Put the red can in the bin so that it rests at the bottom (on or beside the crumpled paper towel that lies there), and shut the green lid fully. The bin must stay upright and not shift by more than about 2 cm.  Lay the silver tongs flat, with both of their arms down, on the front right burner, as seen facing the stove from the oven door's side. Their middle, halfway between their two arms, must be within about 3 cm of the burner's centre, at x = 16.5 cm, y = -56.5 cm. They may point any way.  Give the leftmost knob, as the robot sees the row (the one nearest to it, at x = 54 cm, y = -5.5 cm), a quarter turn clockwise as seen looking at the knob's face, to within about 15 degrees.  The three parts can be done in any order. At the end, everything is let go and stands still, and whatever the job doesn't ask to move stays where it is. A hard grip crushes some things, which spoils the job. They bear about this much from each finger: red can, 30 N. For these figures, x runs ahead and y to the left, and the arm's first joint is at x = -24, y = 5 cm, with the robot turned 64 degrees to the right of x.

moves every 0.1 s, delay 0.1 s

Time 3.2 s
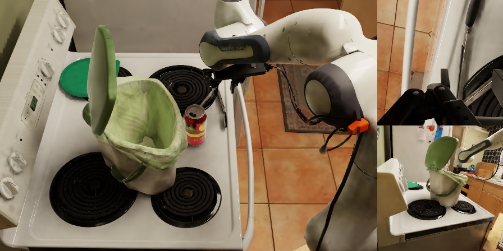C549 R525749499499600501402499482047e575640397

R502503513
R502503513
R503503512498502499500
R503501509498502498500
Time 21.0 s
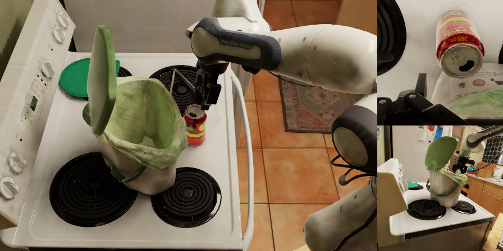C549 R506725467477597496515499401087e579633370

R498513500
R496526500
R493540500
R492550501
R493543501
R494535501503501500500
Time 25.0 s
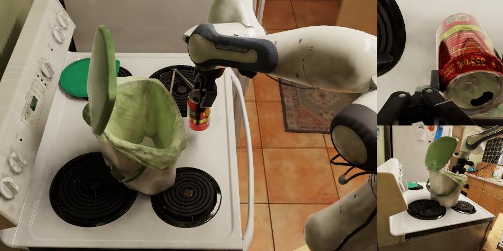C549 R504727468478597496515500401065e578633370

hold
hold
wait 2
R499488500
R498476500
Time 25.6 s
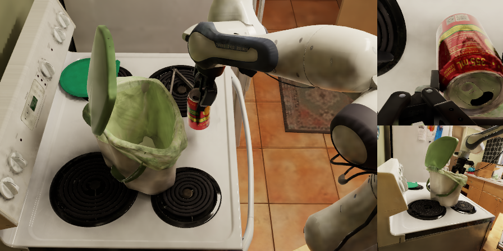C549 R504726468478597496515499401065e579633370

R497456501
R497441503
R498432504
R498429505
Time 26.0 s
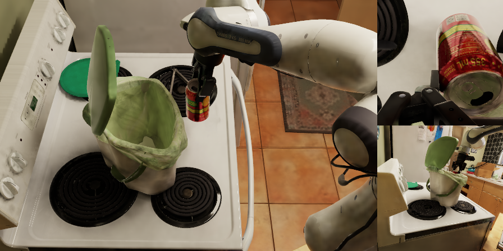C549 R503712468478598496515500401065e579632368

R493432502
R487435500
R474444494
R462451488
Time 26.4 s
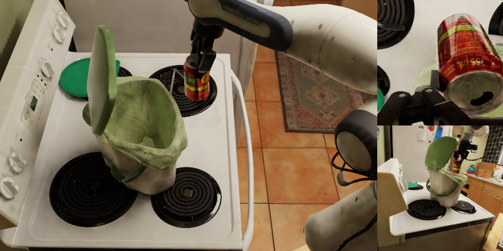C549 R501691467478598497514500401065e579632366

R453467483
R448480482
R452490485
R453502487
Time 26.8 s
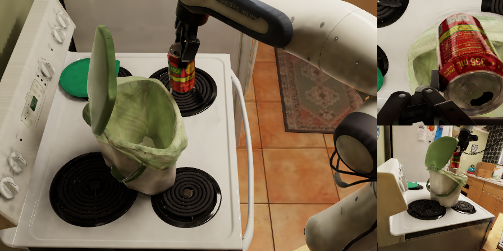C549 R488681459478598498514501401065e578633368

R454509488
R456513488
R465512494
R469512497
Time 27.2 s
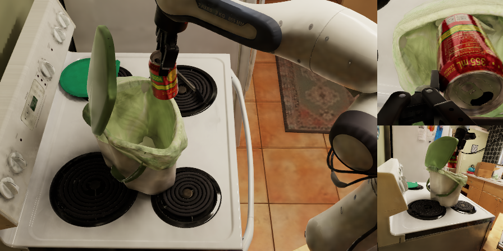C549 R479683453480598496515499401065e576633370

R472513500501499503500
R473513501501499503500
R474513501501499503500
R476513501
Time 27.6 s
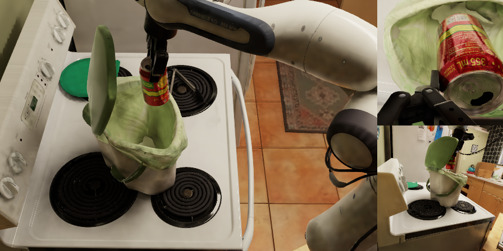C549 R475685451480598496515499401065e575633372

R478512502
R480512502
R481511502
R481511501
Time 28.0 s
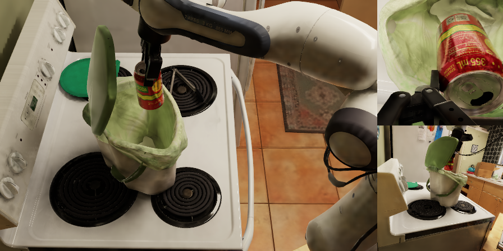C549 R472687450480598495516499401065e574634373

R482511501
R484510502
R487509504
R488508505
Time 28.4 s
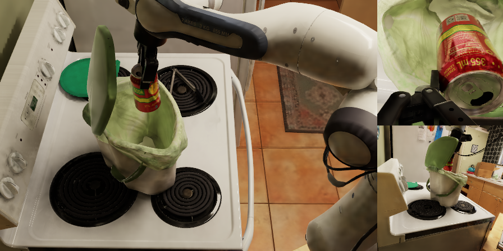C549 R470688450480598495516498401065e574634374

R489507505
R489507505
R489507504
R491507503
R494506502
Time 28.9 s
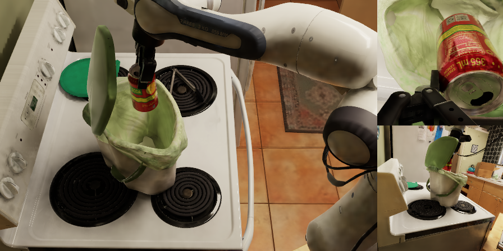C549 R468689451478597496516500401065e573634374

R498503501
hold
hold
R501498499
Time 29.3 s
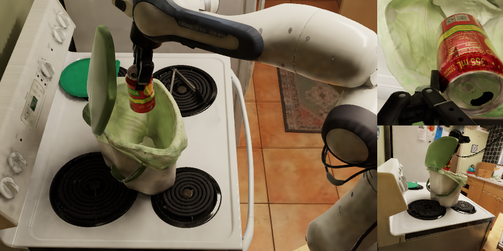C549 R467690451477597496516500401065e573634375

R502498499
R502498499
R502498499
R502498499
R502499499
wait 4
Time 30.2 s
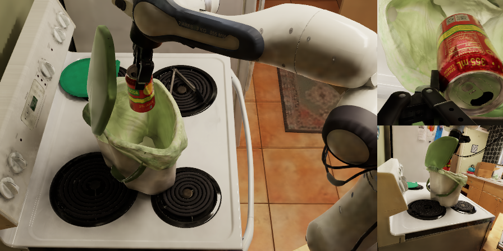C549 R467689451478597497516500401065e573634375

hold
hold
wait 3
R499511502
R498523504
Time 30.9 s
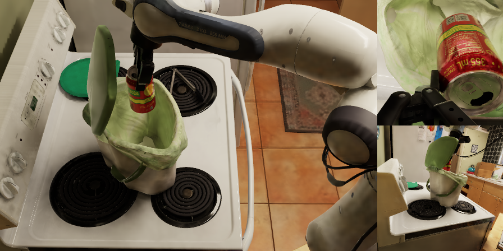C549 R467690451478597496516500401065e573634374

R497537506
R495546507
R494545507
R492547506
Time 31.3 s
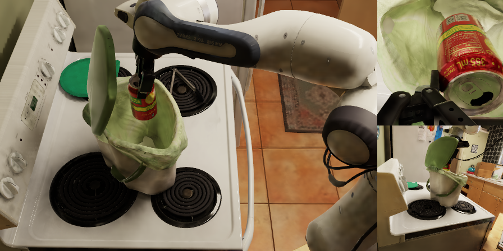C549 R468701452478598497514500401065e573634375

R490547506
R489545505
R488546503
R487547502500497501500
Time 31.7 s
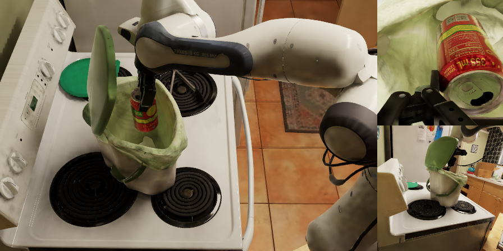C549 R467714453478598497513499401065e572635377

R487545501500497501500
R488542501500497501500
R489536501500497501500
R489530500501497501500
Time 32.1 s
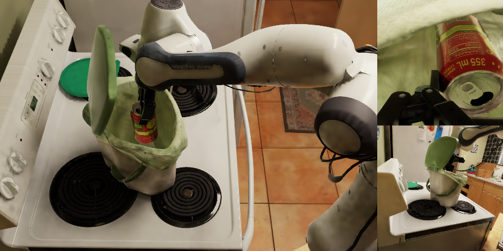C549 R466728454478598496513499401065e571636381

R490524500501497501500
R490520499501497501500
R490516499500497501500
R490514499500497501500
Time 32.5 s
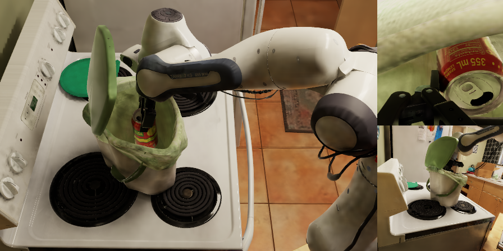C549 R466733454478598497513500401065e570636382

R490512500500497501500
R490512500500497501500
R490513500500497501500
R490510499500497501500
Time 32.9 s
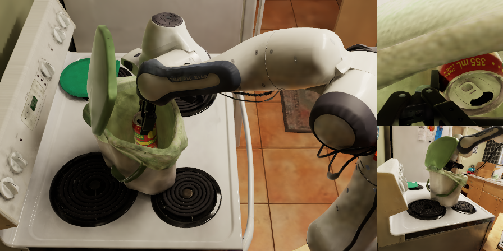C549 R466736454478598497513499401065e569637384

R490509499500497501500
R490507499500497501500
R490506499501497501500
R490505500501497501500
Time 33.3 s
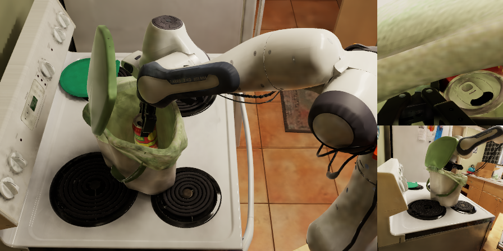C549 R466737454478598497513499401065e569637384

R490505499500497501511
R490504499500497501511
R490504499500497501509
R491503500
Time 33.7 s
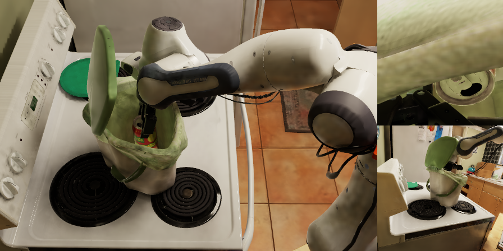C549 R465738454478597497514500401076e569637385

R493502500
R495500501
R497498502
R498497502
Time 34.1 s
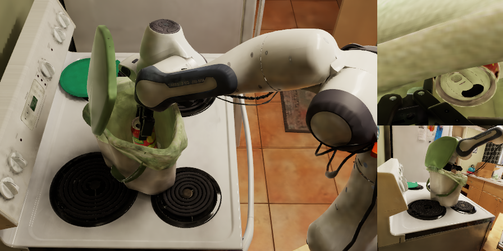C549 R464739453477597497515500401076e568637385

R499498501
hold
hold
hold
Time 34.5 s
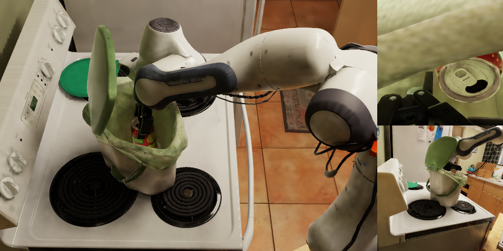C549 R464738454477597497516500401076e568638386

R502500499
R502500499
R502500499
R502500499
R502500499
R502500499
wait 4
R502485500
R504471500
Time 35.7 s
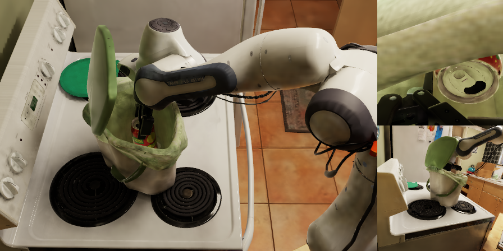C549 R464738454478597496516500401076e568637385

R506449500
R509432499
R511421497
R510417496
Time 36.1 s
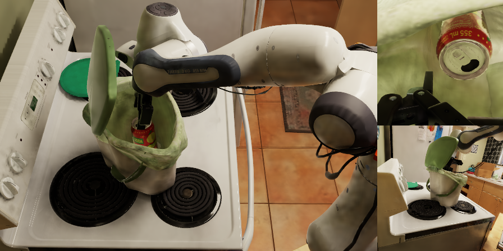C549 R465723454479598497516500401076e570636382

R508417495
R506419495499499503500
R503422496498499504500
R500423497497498504500
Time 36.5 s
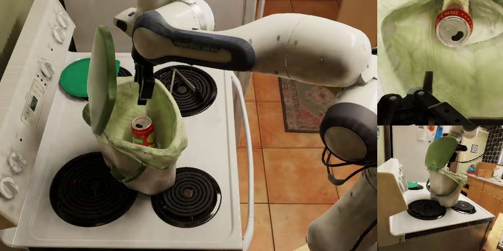C549 R467698453478598498517501401076e573634376

R498423498497497505500
R495423498497496505500
R490424498497496505500
R484426498497496505500
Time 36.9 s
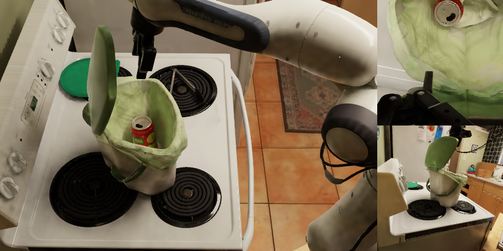C549 R468672451476597497521502402076e572635378

R472434498497497504500
R461442498497499503500
R451459497497500502500
R444472497496501502500
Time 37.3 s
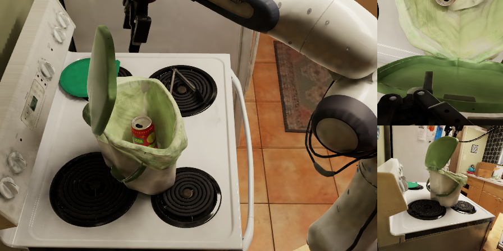C549 R463655448475597497523503403076e566638385

R450485500495501503500
R449500500495501503500
R449510499495501504500
R458511499496502503500
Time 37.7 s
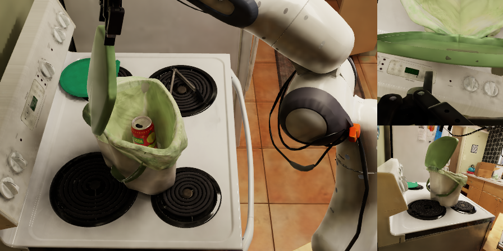C549 R451652446476597496524502403076e554647395

R466518497497502503500
R478517498497502503500e501500501
R483526498498502503500e521484494
R486523497499502503500
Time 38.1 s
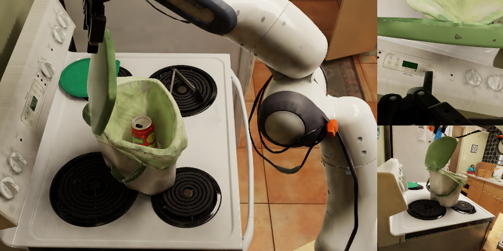C549 R443658446474596494524500403076e548651397

R501530497
R516535497
R519528498
R533525501
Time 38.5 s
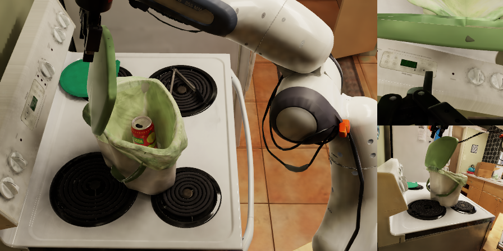C549 R442665446473596492523498403076e555647395

R540522502
R543521504
R546525505
R547530506
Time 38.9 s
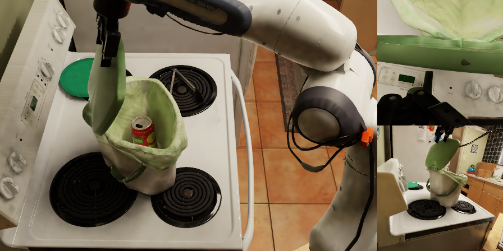C549 R452669447474596491523498403076e564640389

R545531506
R543536506502502501500
R541539505502502502500
R537538504502501502500
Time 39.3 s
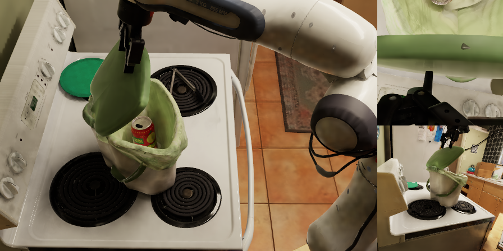C549 R465678449476597491524497403076e571635379

R534541503503501503500
R532544502503502503500
R528543501503502503500
R525545500502502503500
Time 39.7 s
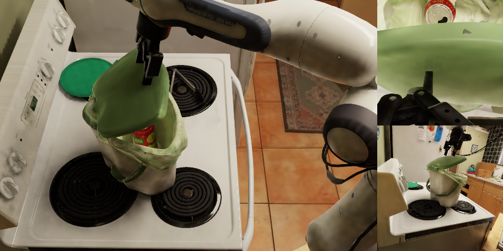C549 R472688450476597491524497403076e574634373

R521544499502502504500
R518541500502502504500
R514532500503502504500
R511526500503502504500
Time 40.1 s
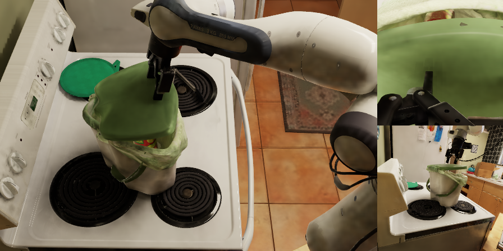C549 R477701450476597491524497403076e576633369

R508521499503502504500
R506519499503502504500
R505516500502502504500
R504514501502501504500
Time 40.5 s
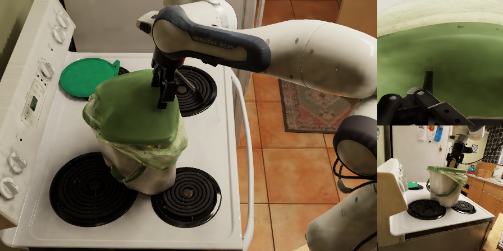C549 R479706449476597492523497403076e577633368

R502512501502501504500
R502511501502501504500
R501511501502502504500
R501510501502502504500
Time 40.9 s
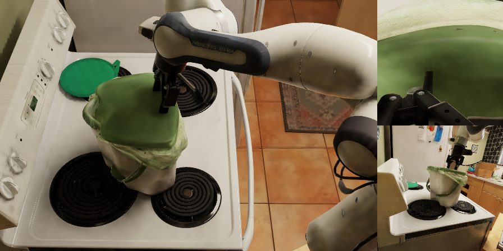C549 R479709449476597491524497403076e577633367

R500508501502502504500
R500505501502501504500
R500503500503501504500
R500503500502501503500
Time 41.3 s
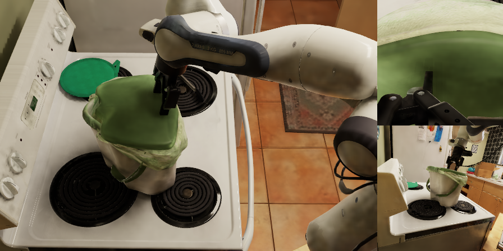C549 R479710449476597491523497403076e577633367

R500503501502501503500
R500503501502501503500
R500503500502501503500
R500504500
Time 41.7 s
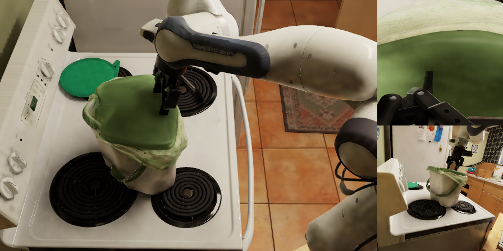C549 R479710449474596493523499403076e577633366

R500504500
R500504500
R500505500
R500505500
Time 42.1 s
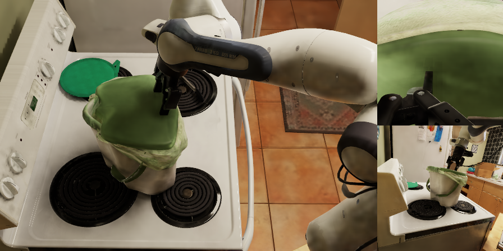C549 R479710449473596494522501403076e578632365

R500505500
R500505500
R495492497
R489479494
R475469485497506500500
R461460476494513500500
R455463470492517500491
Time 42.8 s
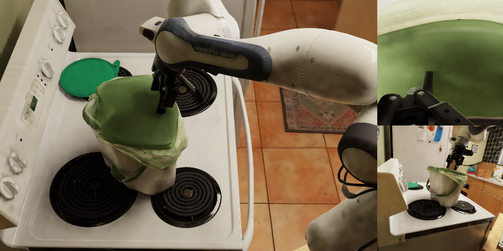C549 R475705447471596495518501402076e578632364

R454470469490518500491
R458478473490517499494
R459482475489518499496
R458484477489518499500
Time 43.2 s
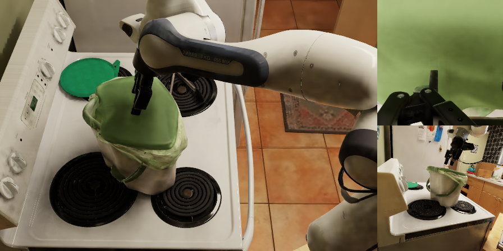C549 R463698438468595495501495400067e576633364

R458484479489518499500
R457484479490518499500
R456483480491518499500
R456483481492518499500
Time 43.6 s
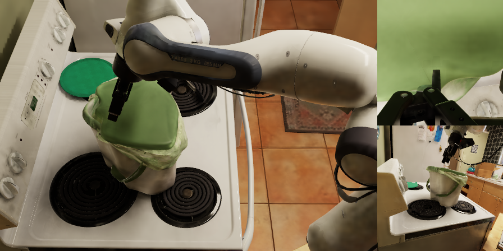C549 R452695429466594492483486402063e574633367

R455483482492518500491
R453483482492519500491
R455484484492518500493
R454488482491519501500
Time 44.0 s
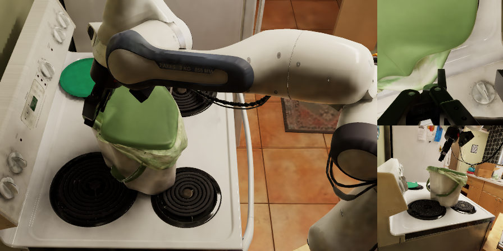C549 R441692421464593492467479408053e571634370

R453491481491521501500
R458494484492519501500
R459500482492516504494
R459504481493514508494
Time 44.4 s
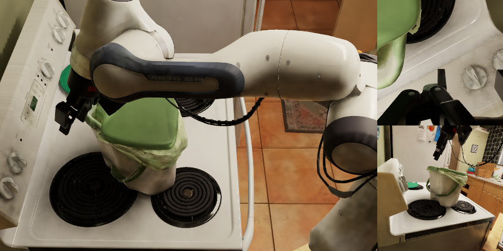C549 R430691414460591491453472417052e567635374

R463507483494513509500
R467516480495511511500
R471522477496509513500
R473526475496508515500
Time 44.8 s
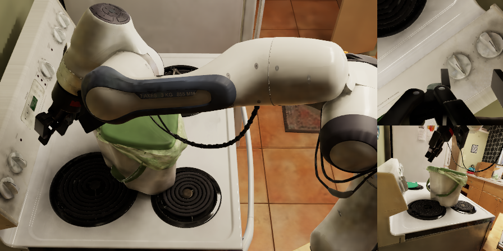C549 R418696407447584492449461423047e566636374

R476530474496508515500
R479531474497508515500
R479532473497508515500
R484523479497506511500
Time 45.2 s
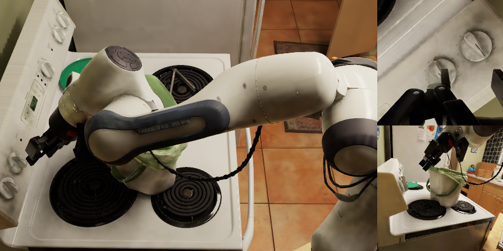C549 R412706399433575496451452427047e564636374

R480524481499504512500
R476522483501503514500
R477518485501502512500
R478517487507498510500
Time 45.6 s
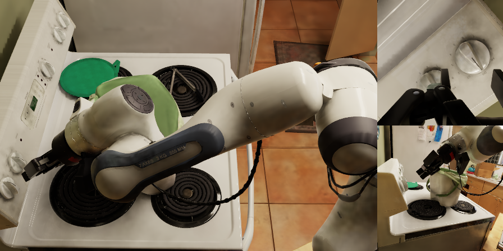C549 R408712396425566500455449427047e561637375

R479513492513496510500
R478511496517495510500
R478512495519494510500
R481509493513495507500
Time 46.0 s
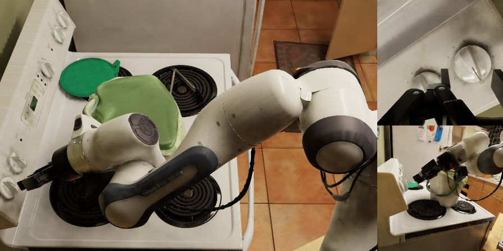C549 R404716395418556509464459416047e555640376

R482509493513495506500
R482509495513495505500
R483510496514495505500
R484511495511496504500
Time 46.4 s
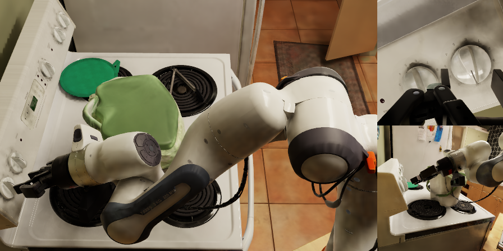C549 R402717395414549513469469410047e550642374

R483511494507497502500
R482511495503498500500
R482508495
R481506495
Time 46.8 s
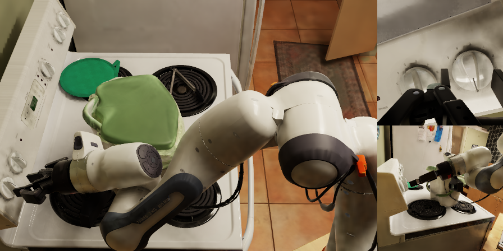C549 R401719395413547514470473409047e547644373

R481505495
R482505494
R483505494
R484505494
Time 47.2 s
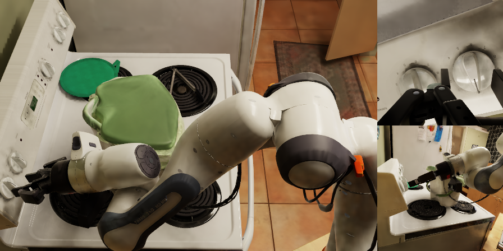C549 R400719396413547514470473409047e546644373

R485505494
R485505494
R486504495
R490503497
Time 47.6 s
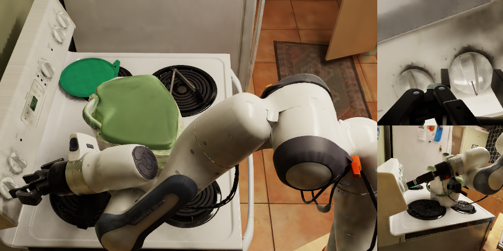C549 R397720394412546514471473408047e545646373

R494502499
R498501500
hold
R503499500
